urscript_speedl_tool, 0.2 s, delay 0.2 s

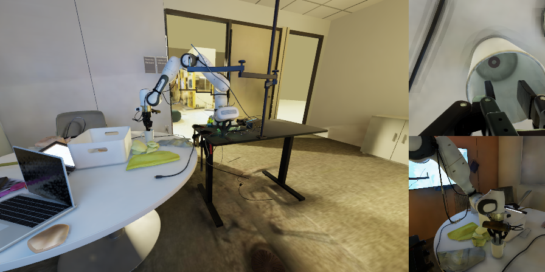R -499 334 1268, -2 100 0, 73 2 -68, 29. Camera 445, 0 30 96, 100 0 0

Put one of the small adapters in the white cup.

speedl(in_tool([0.002, 0.114, -0.084, 0.66, 0.13, 0.02]), a=5)
rq_move(171)
